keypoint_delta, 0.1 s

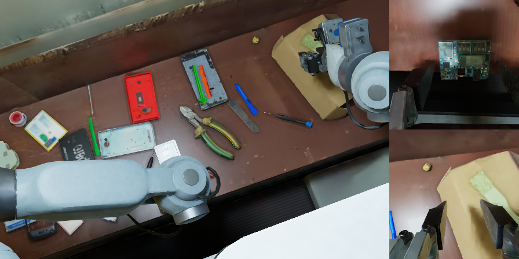R 249 907 394, -15 84 53, 96 0 27, 39. L -22 1018 84, 0 100 -1, 93 0 37, 68. Camera 1029, 0 97 24, 100 0 0

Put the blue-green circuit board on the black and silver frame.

R500500500496500499505501501 L500502500495499498503499501
